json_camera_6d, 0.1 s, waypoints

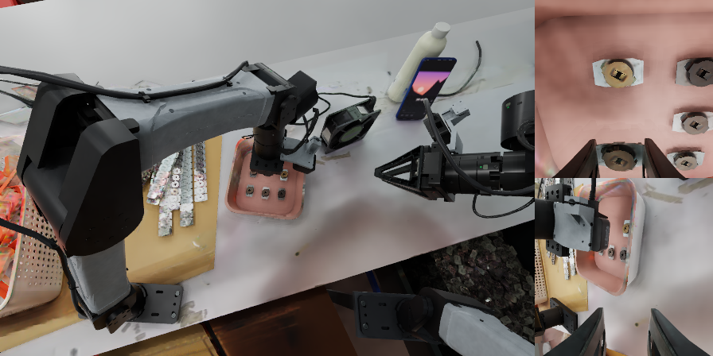R 207 -7 413, -68 -1 74, 70 28 65, 28. L 3 -27 567, 0 39 92, -14 91 -39, 29. Camera 554, -2 -39 -92
{"right": {"position": [0.207, -0.007, 0.413], "rotation": [0.212, -0.959, 0.186, 0.704, 0.283, 0.652], "gripper": 0.028}, "left": {"position": [0.003, -0.027, 0.567], "rotation": [0.991, 0.123, -0.057, -0.135, 0.911, -0.390], "gripper": 0.029}}

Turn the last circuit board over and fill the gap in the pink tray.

{"right": {"position": [0.205, -0.006, 0.412], "rotation": [0.215, -0.957, 0.196, 0.693, 0.291, 0.660], "gripper": 0.029}, "left": {"position": [0.003, -0.026, 0.567], "rotation": [0.991, 0.121, -0.063, -0.136, 0.911, -0.388], "gripper": 0.025}}
